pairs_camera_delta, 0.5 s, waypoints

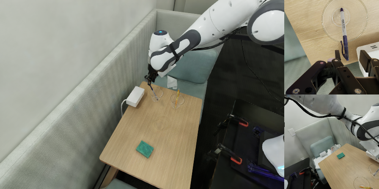R 62 -81 948, -7 64 77, -65 55 -52, 39. Camera 801, 5 -65 -76

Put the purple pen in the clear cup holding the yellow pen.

position x=-6 y=+24 z=+33 rotation rx=+0.5 ry=-1.9 rz=-1.7 grip=-39
